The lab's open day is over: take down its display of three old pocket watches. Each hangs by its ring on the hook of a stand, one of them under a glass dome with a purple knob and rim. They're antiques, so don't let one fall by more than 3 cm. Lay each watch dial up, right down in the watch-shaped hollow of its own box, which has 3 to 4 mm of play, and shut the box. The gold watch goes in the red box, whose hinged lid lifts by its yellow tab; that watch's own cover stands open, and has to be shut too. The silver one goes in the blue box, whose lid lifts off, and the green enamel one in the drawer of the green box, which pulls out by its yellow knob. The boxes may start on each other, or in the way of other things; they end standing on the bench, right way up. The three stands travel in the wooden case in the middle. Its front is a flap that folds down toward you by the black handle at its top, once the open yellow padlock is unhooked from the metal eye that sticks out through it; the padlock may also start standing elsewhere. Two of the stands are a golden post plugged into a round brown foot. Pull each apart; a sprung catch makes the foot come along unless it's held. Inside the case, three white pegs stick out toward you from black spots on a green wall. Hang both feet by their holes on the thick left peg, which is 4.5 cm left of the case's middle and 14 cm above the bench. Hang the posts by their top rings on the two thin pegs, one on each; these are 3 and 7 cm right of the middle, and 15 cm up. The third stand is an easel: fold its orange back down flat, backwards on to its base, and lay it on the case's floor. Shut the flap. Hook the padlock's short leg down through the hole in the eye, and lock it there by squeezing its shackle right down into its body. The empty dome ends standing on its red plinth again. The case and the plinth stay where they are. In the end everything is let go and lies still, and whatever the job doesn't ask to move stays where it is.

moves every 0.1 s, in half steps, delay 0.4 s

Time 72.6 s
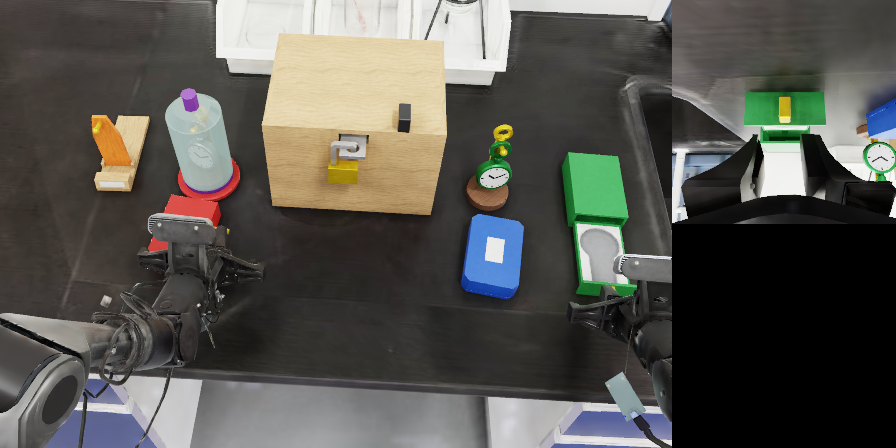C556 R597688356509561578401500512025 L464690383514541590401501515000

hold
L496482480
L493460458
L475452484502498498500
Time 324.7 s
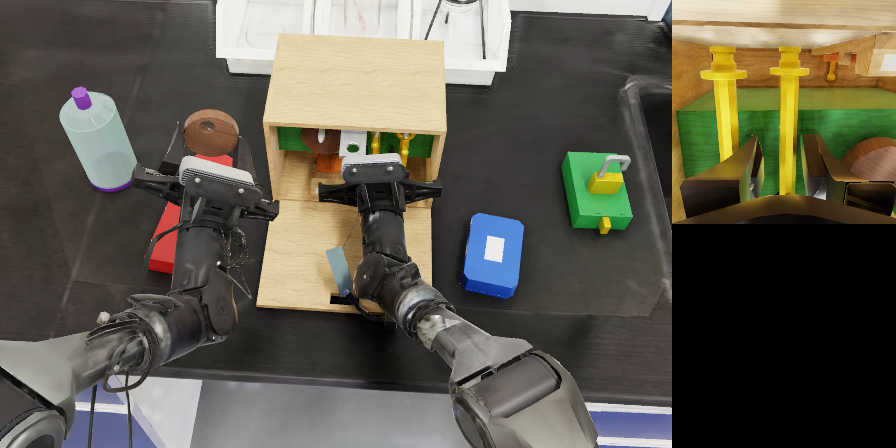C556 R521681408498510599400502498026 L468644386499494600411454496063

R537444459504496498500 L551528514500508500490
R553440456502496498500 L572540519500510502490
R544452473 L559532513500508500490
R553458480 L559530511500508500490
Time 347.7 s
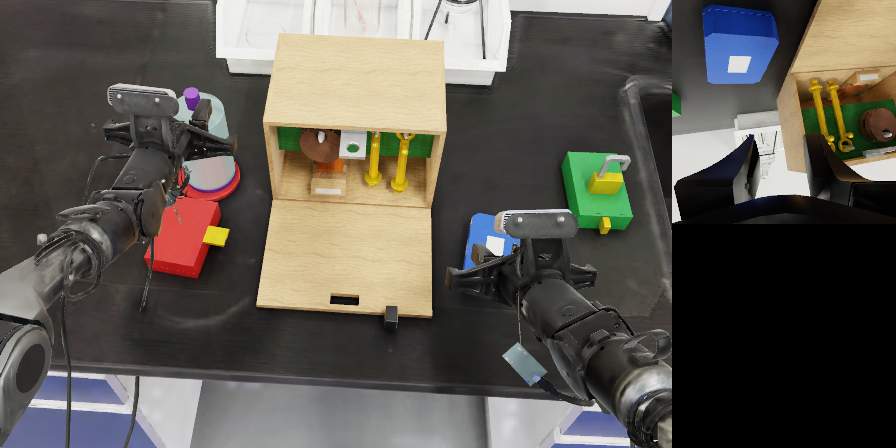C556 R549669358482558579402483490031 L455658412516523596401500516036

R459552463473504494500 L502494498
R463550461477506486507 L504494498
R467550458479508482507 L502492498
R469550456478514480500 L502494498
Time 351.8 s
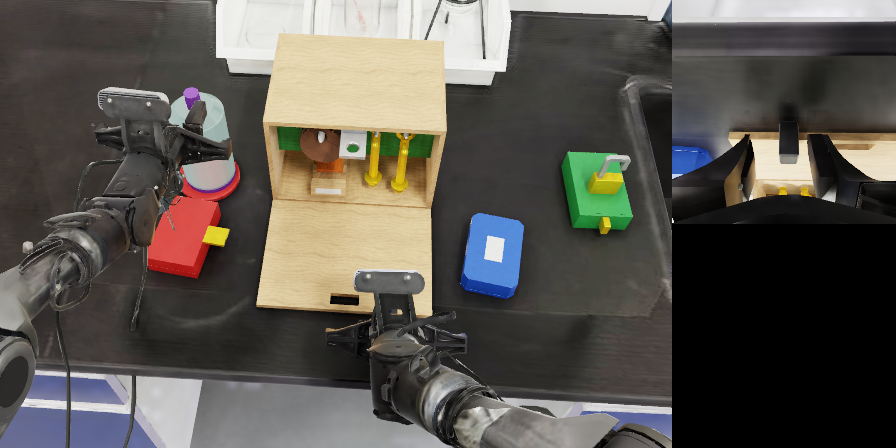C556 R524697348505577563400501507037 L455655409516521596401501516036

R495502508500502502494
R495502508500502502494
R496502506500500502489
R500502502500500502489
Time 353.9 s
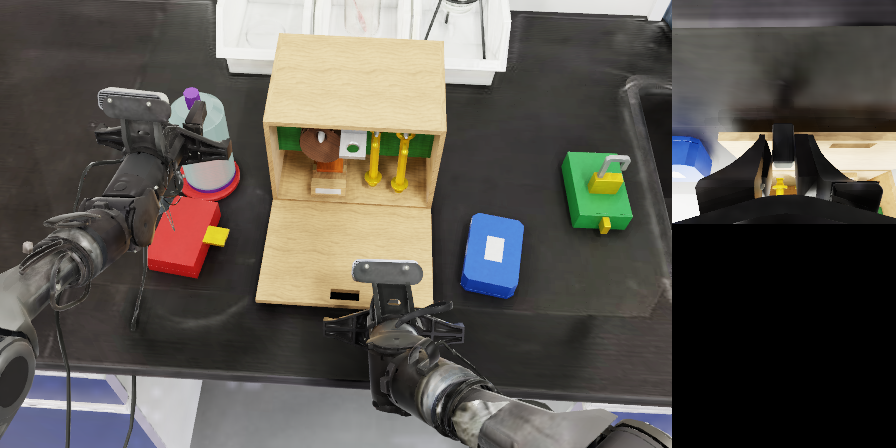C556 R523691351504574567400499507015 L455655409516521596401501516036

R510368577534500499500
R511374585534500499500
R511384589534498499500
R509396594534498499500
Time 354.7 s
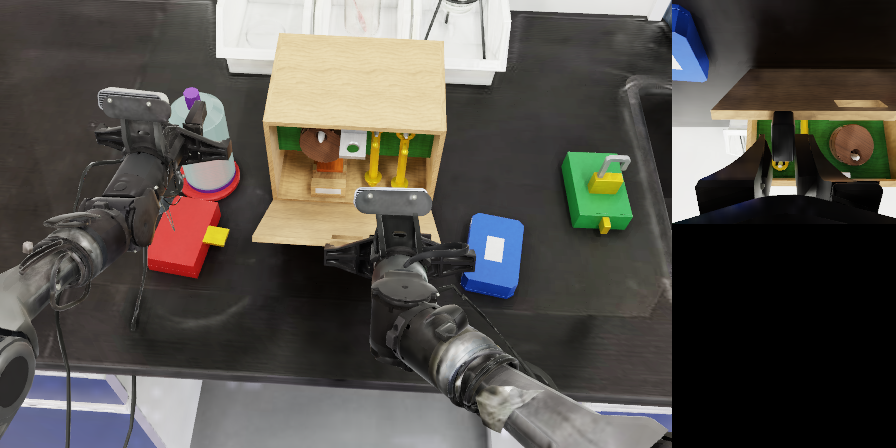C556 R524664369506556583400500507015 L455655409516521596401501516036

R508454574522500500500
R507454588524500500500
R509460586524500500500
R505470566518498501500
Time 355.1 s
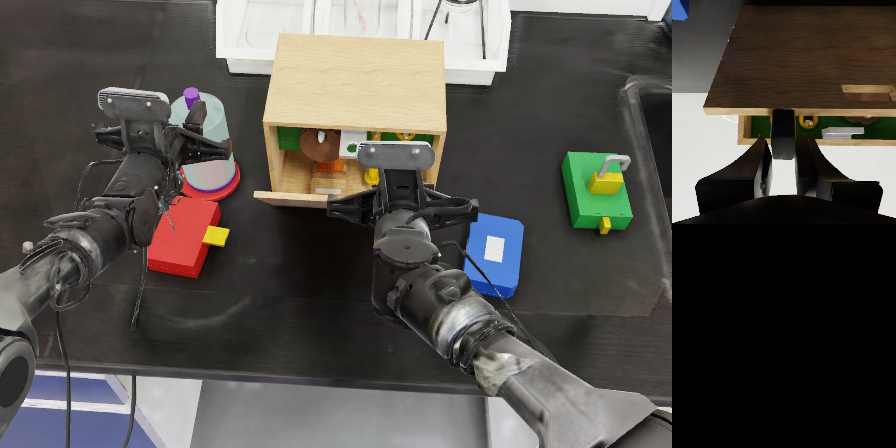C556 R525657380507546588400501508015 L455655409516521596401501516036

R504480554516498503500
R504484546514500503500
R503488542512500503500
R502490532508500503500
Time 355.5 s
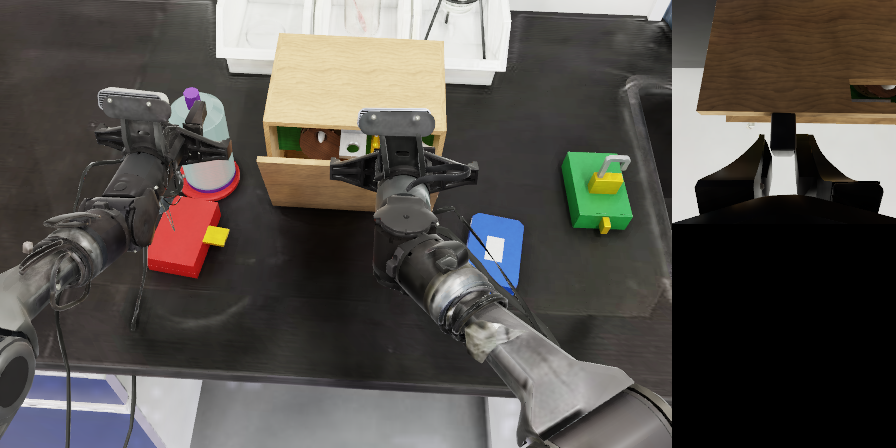C556 R526652393507536593400502507015 L455655409516521596401501516036

R500494526508500503500
R500496522506500504500
R502496520506500504500
R500496520506500504500
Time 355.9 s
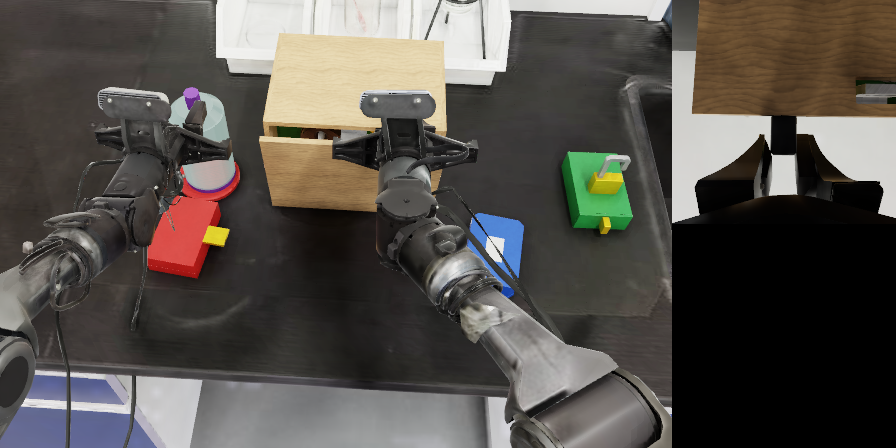C556 R527650400507531595400501507015 L455655409516521596401501516036

R500496520506500504500
R502498520506500504500
R499498512
R498498506
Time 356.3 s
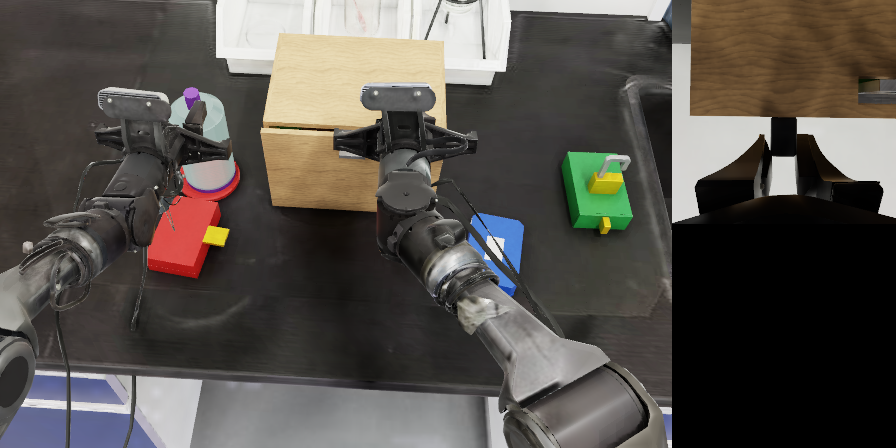C556 R527650403507528596400501507015 L455655409516521596401501516036

hold
hold
hold
R498498502500500504526
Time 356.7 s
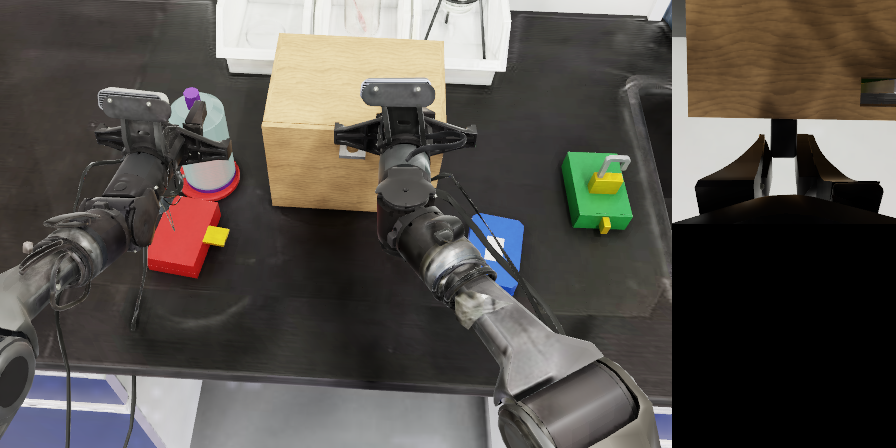C556 R527650405507526596400501507015 L455655409516521596401501516036

R500500502500500504526
R500494500500500500517
R502474498
R504476498
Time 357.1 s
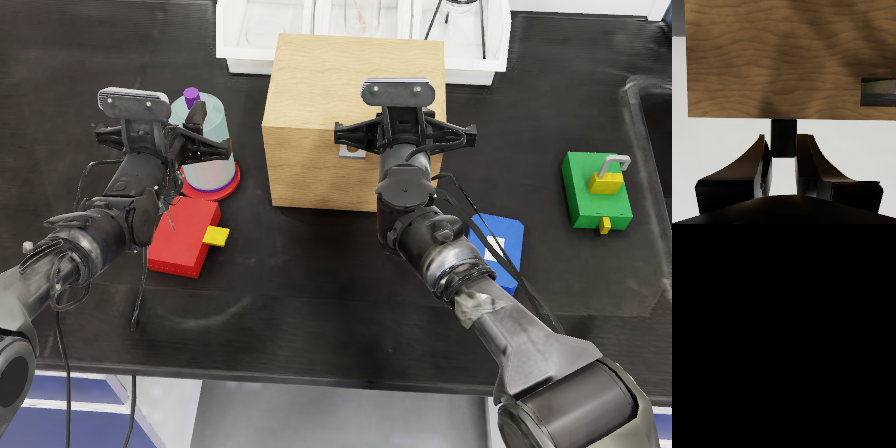C556 R527651406507526596400500507023 L455655409516521596401501516036

R504478498
R504478498
R502460480
R501442462
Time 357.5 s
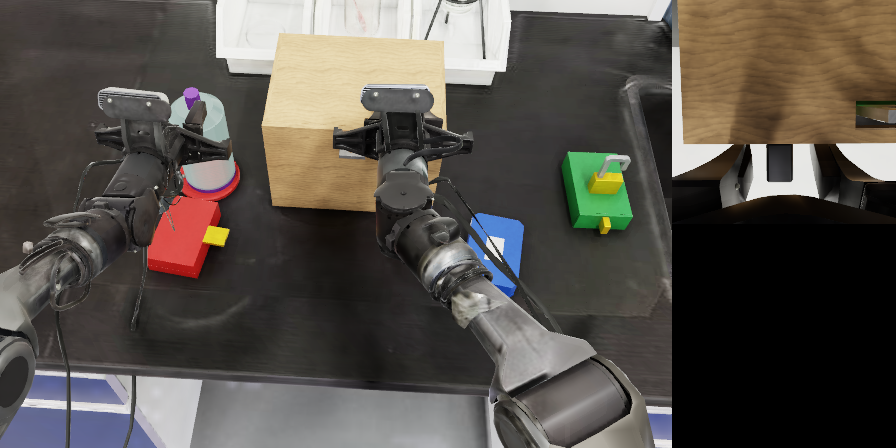C556 R527654406506528596400499507040 L455655409516521596401501516036

R525440456494494498507
R545452460486486497507
R544474473486484495500
R557496486488480497508
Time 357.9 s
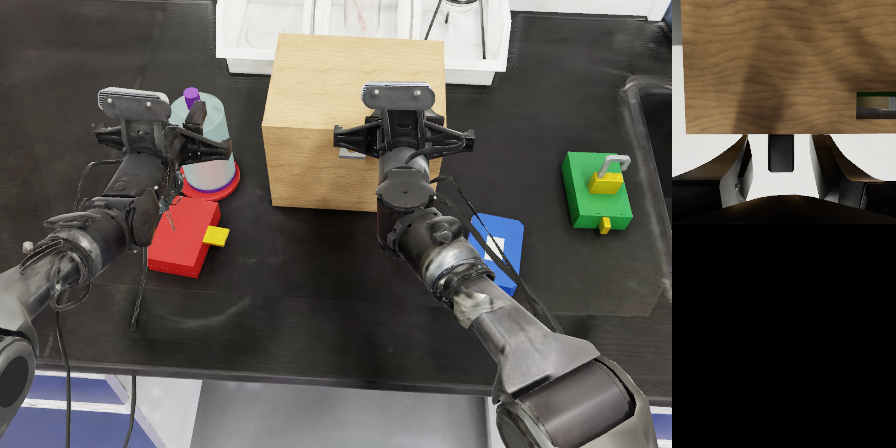C556 R527651405506527596400499507040 L455655409516521596401501516036

R562514491490476499507
R562522493490472501500
R566520495496476502505
R564516493502478504505
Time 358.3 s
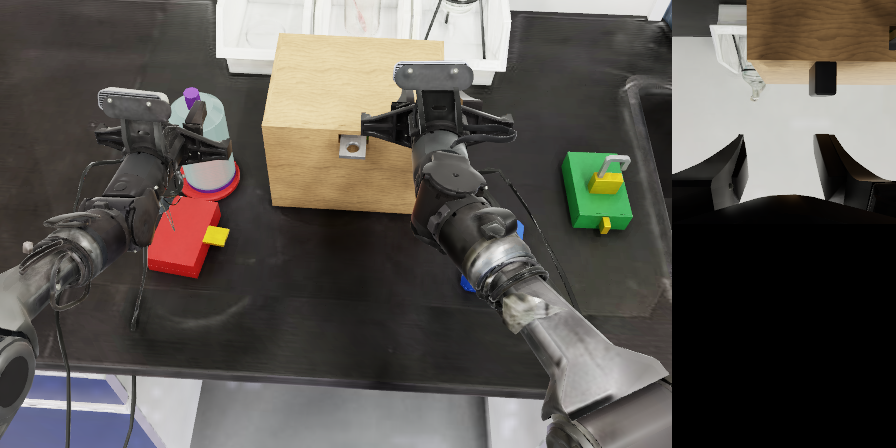C556 R537640399504532595400501504050 L455655409516521596401501516036

R558512494509480509500
R556514494513482509500
R554514494515484511500
R556514494519486511500
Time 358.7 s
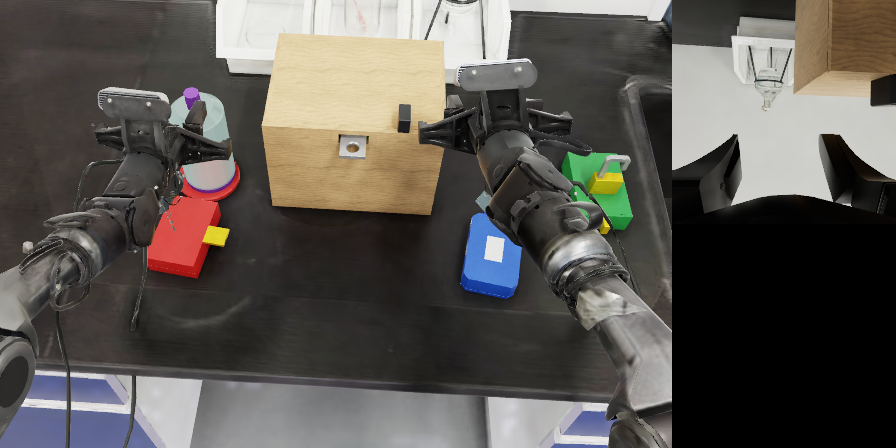C556 R553642397497537593400503496057 L455655409516521596401501516036

R554524496519490513505
R550532500521492512505
R548536502521494512500
R542546503519496513500
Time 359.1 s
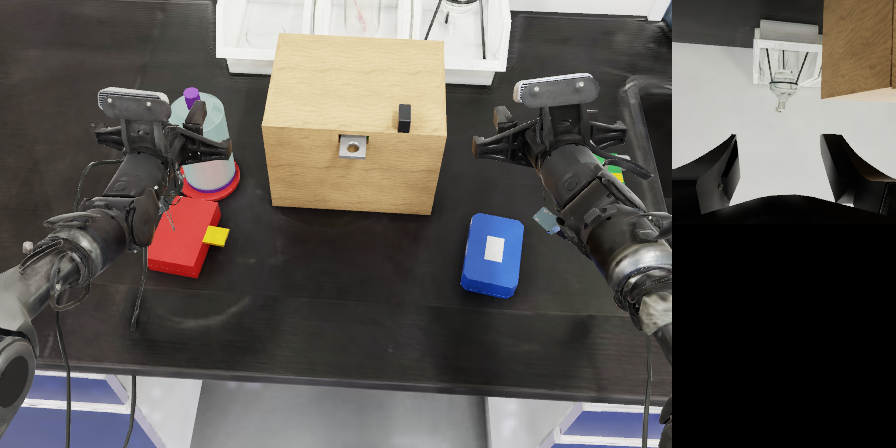C556 R567646395493534594400503491057 L455655409516521596401501516036

R538562503517498513500
R538570503515498515500
R521546506515498515500
R522542502515500515500
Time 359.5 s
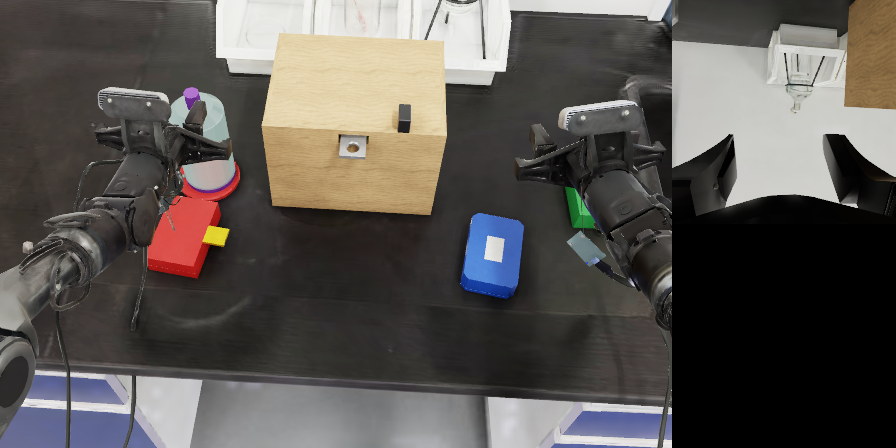C556 R577650393492530595401503491061 L455655409516521596401501516036

R526544500517502513500
R536556497517504513500
R526542500517504513500
R530540494517506513500
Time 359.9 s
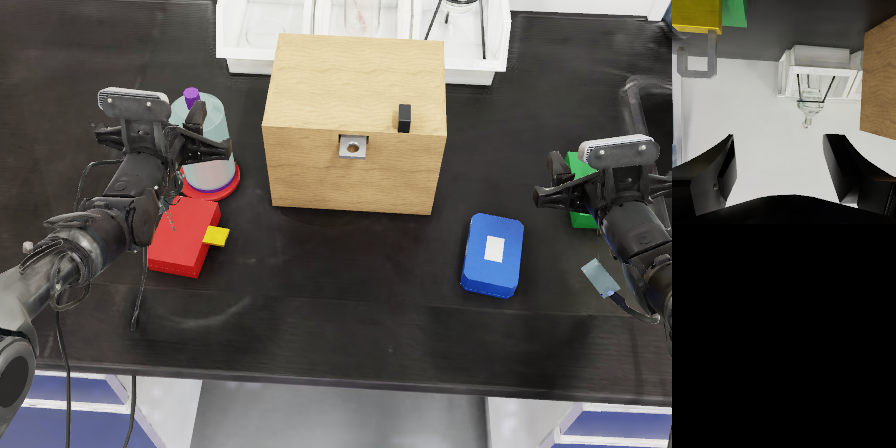C556 R584662392492529595400503491061 L455655409516521596401501516036

R535540489519508511500
R543544487521508510500
R535534491519508511500
R531526490519508511500
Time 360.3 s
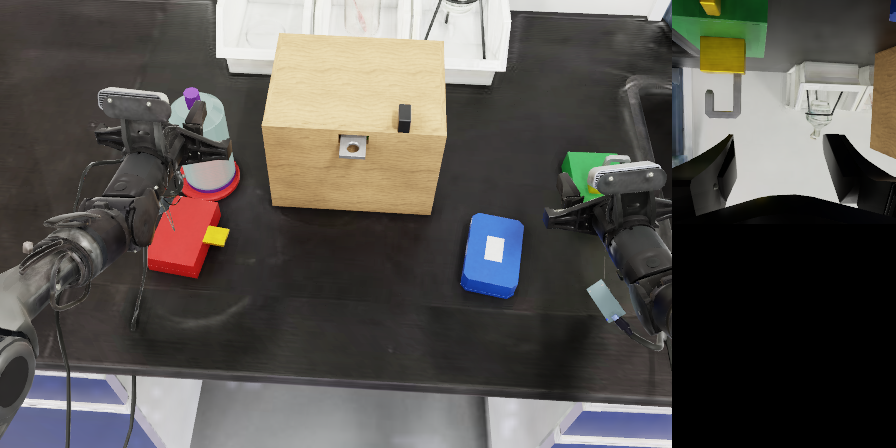C556 R590672390494529596400502493061 L455655409516521596401501516036

R527516490519510509500
R527514490519510509500
R525512490519510509500
R521508492519508509500
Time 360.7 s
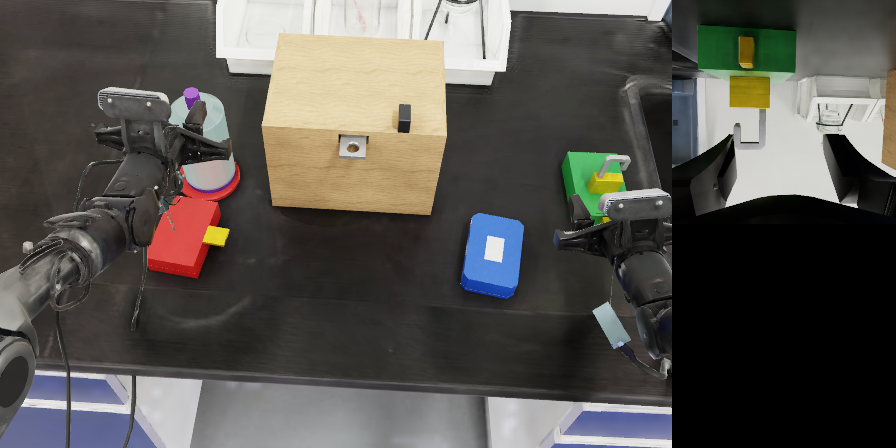C556 R596680387496527596400502496061 L455655409516521596401501516036

R518504495519508507500
R518502495519508507500
R516500495519508507500
R518500495517508509500
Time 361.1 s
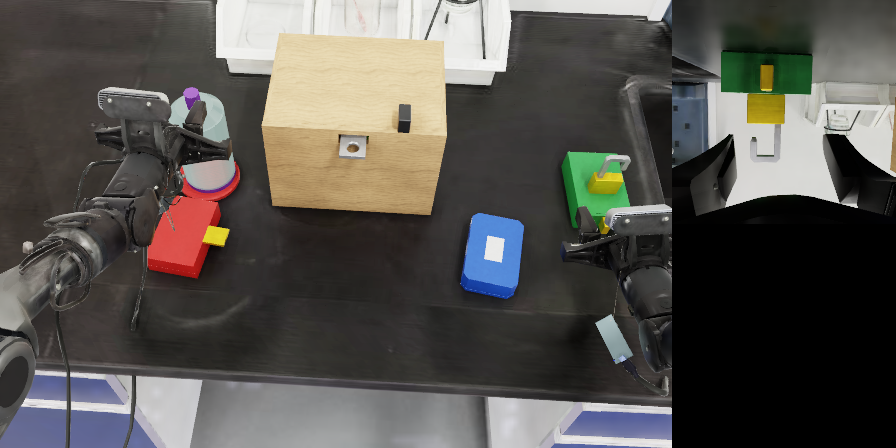C556 R600684385499526596400502498061 L455655409516521596401501516036

R518500495517506509500
R514496497517506507500
R508494499517506507500
R502490500517504507500
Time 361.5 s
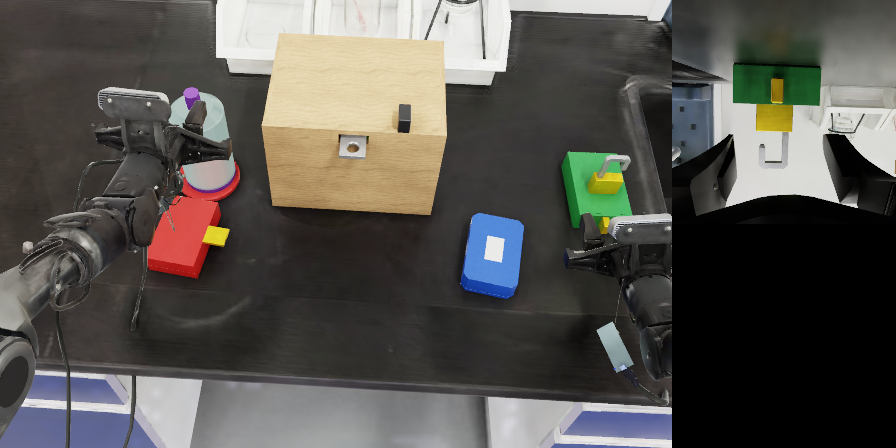C556 R601686384501526597400503500061 L455655409516521596401501516036

R502490502517504507500
R502490502517504509500
R502488502519504509500
R502486502517504507500
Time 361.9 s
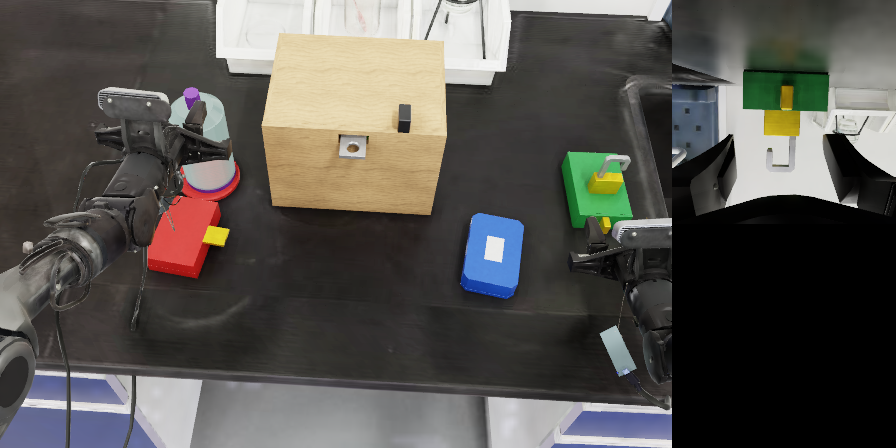C556 R603687384502526597400503501061 L455655409516521596401501516036

R500482502514502505500
R498480504512500501500
R494482504510498499500
R496490502
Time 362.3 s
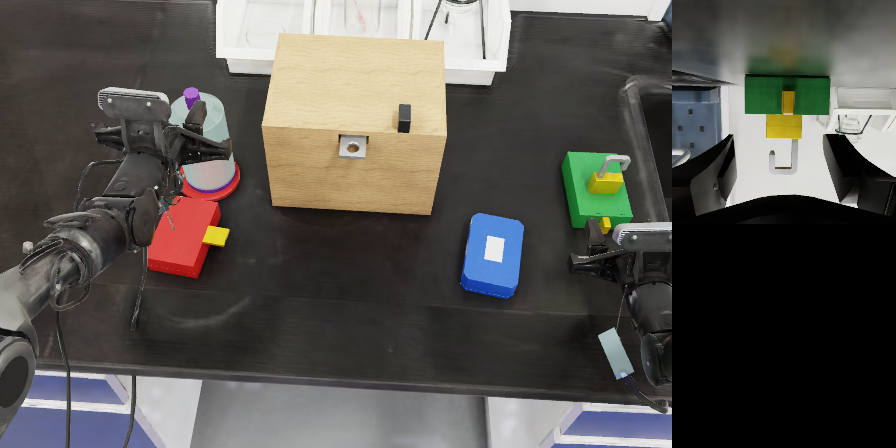C556 R603688383503524597400500503061 L455655409516521596401501516036

R496496500
hold
hold
hold
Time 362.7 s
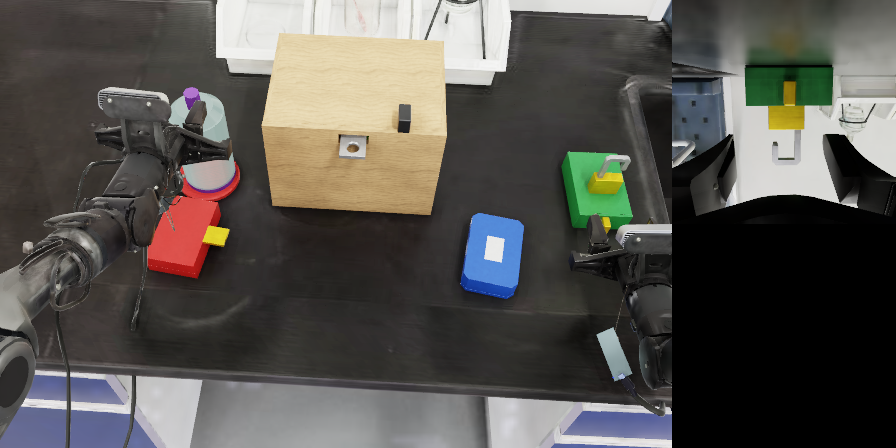C556 R603686384503519598400499503061 L455655409516521596401501516036

R497504518
R497506536
R500506548
R502504550
R504504550
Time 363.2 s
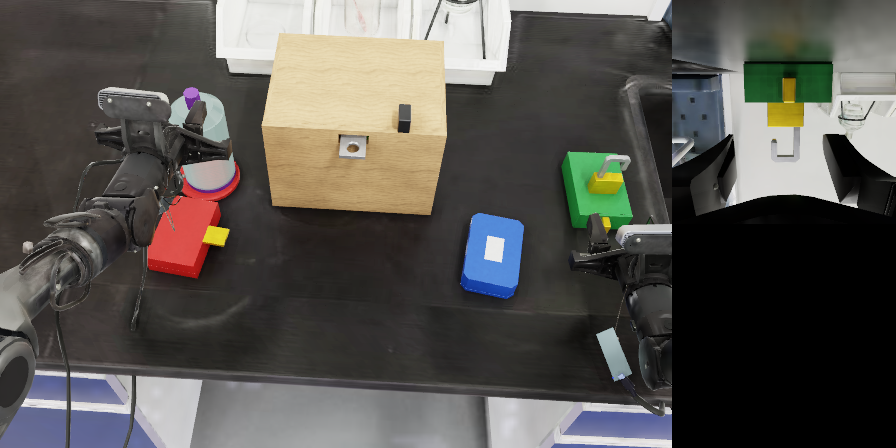C556 R603686384503518598400500503061 L455655409516521596401501516036

R504502550
R507498534
R506494520
R505492510
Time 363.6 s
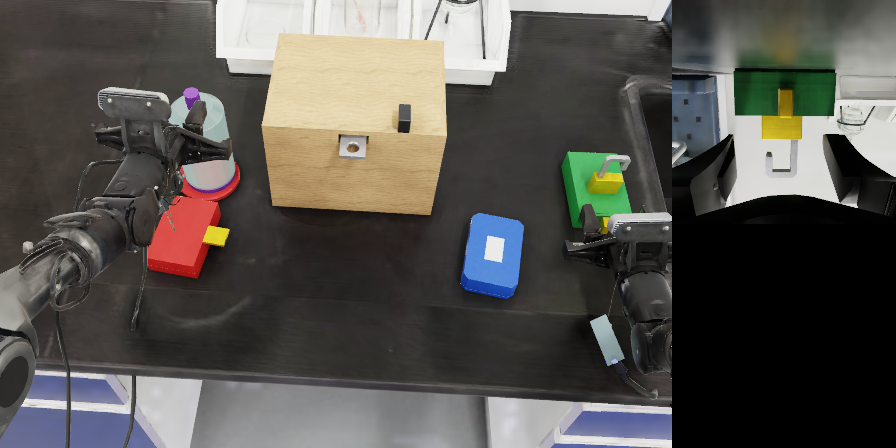C556 R603687390502518598400501502061 L455655409516521596401501516036

R505488508
R504488506
R504488506
R502490506
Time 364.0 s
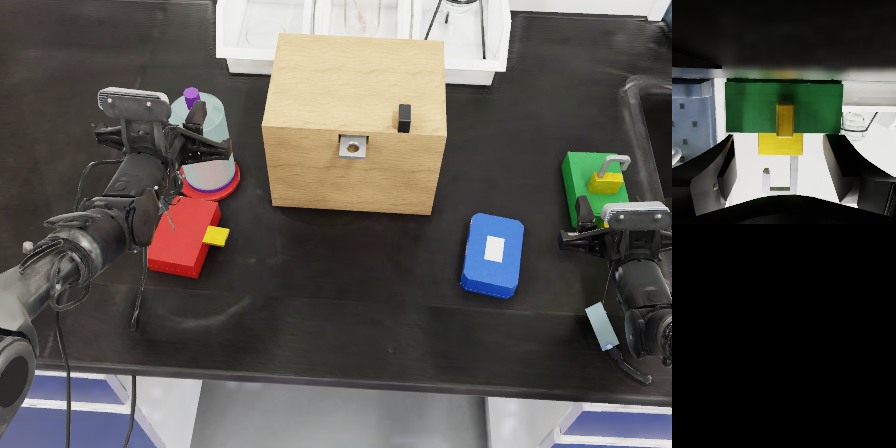C556 R603689395502519598400501502061 L455655409516521596401501516036

R502490504
R502494520
R501498538
R501500540
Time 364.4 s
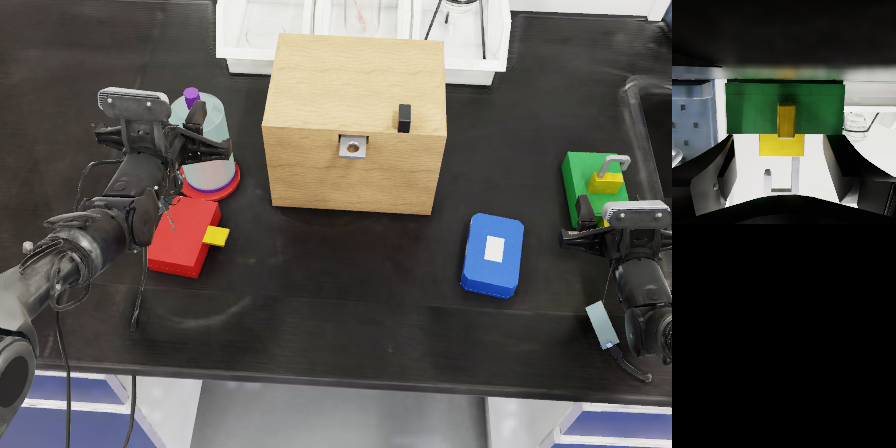C556 R603689395503519598400501502061 L455655409516521596401501516036

R500510532
R499512516
R499508508
R498504502
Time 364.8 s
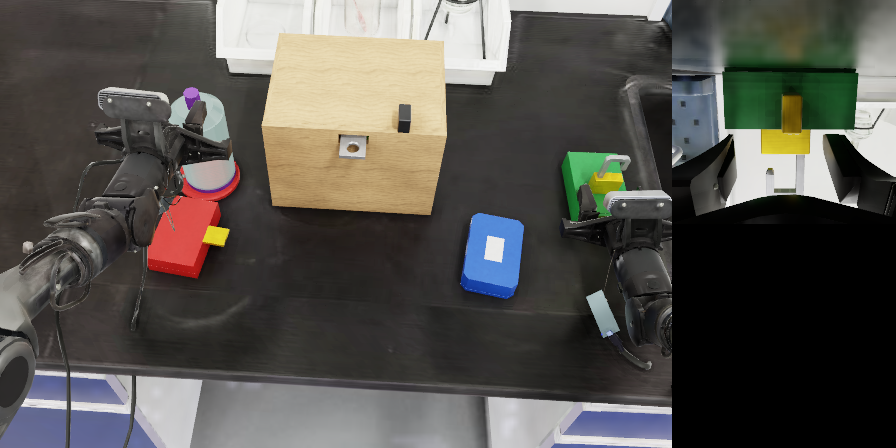C556 R604687400503518598400501503061 L455655409516521596401501516036

hold
hold
hold
R500500500500498500460
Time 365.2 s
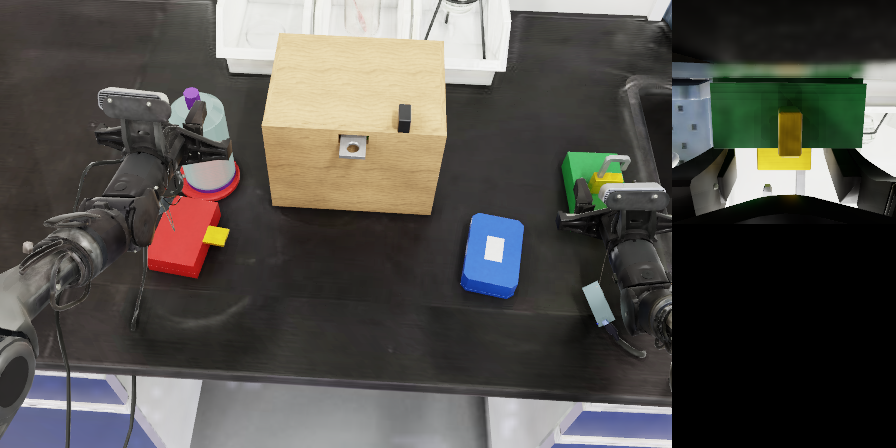C556 R604689402503519598400500503061 L455655409516521596401501516036

R500500500500498500460
R500500500500500500460
R500500500500500498463
R500500500500500498463
R500500500500498500463
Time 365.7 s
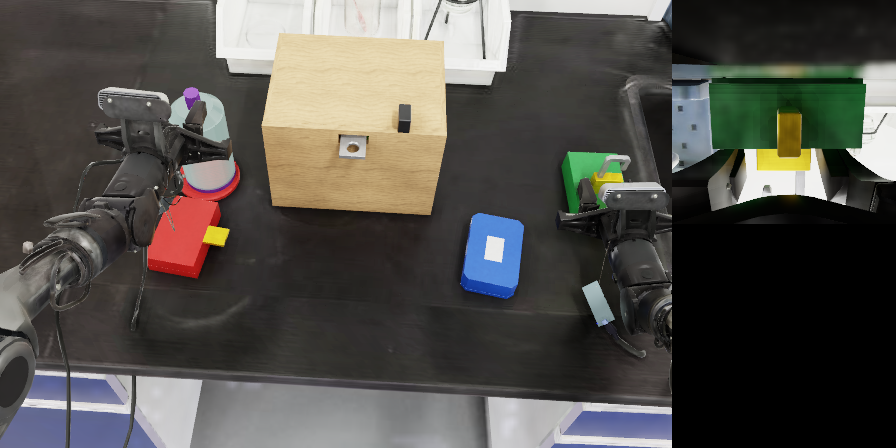C556 R603689402503519598400499503039 L455655409516521596401501516036

R494472498
R488446499
R461446495504498502490
R433448491508498503490
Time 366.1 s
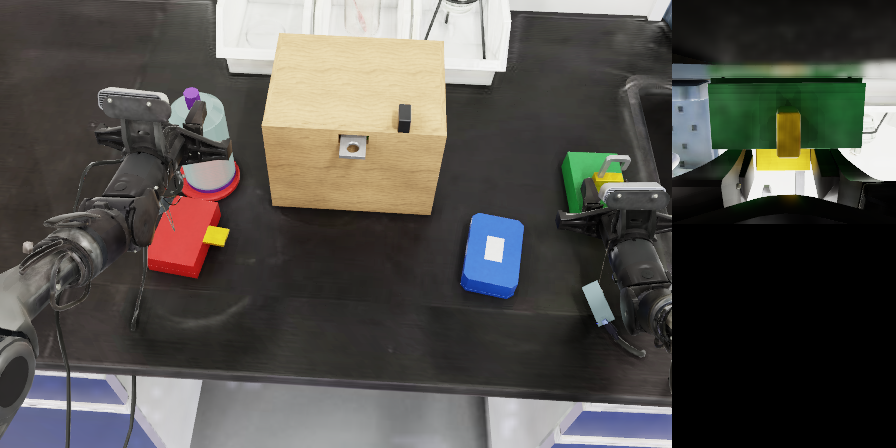C556 R603689402503519598400499503039 L455655409516521596401501516036

R411458489510496505490
R431468493508498503490
R435466489510500503490
R434464483510500503490
